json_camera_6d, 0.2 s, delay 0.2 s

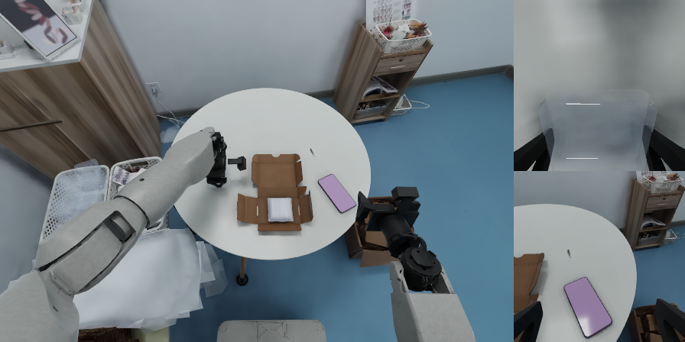R 317 65 661, 2 -61 79, 100 2 -2, 89. L -142 22 946, -2 53 85, 5 85 -53, 70. Base. Camera 834, 0 -52 -85
{"right": {"position": [0.317, 0.065, 0.661], "rotation": [0.002, -0.790, -0.613, 1.000, 0.016, -0.018], "gripper": 0.089}, "left": {"position": [-0.142, 0.022, 0.946], "rotation": [0.999, -0.033, 0.041, 0.050, 0.849, -0.526], "gripper": 0.070}, "base": [0.000, 0.000, 0.000]}

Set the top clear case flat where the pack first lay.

{"right": {"position": [0.317, 0.065, 0.661], "rotation": [0.002, -0.790, -0.613, 1.000, 0.016, -0.018], "gripper": 0.089}, "left": {"position": [-0.141, 0.021, 0.946], "rotation": [0.999, -0.038, 0.034, 0.050, 0.849, -0.526], "gripper": 0.086}, "base": [0.000, 0.000, 0.001]}
